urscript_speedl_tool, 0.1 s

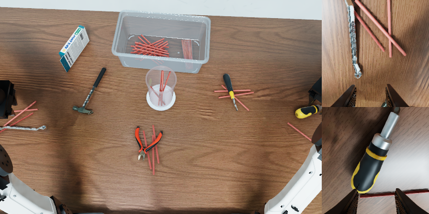R 483 791 350, -3 99 -10, 69 -5 -72, 39. L -429 746 324, 3 100 9, 0 -9 100, 29. Camera 858, 0 91 40, 100 0 0

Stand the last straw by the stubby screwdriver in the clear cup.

speedl(in_tool([-0.046, -0.019, 0.020, -0.14, -0.20, -0.90]), a=5) # right
rq_move(166) # right
speedl(in_tool([0.032, -0.009, 0.022, -0.02, 0.08, 0.00]), a=5) # left
rq_move(179) # left
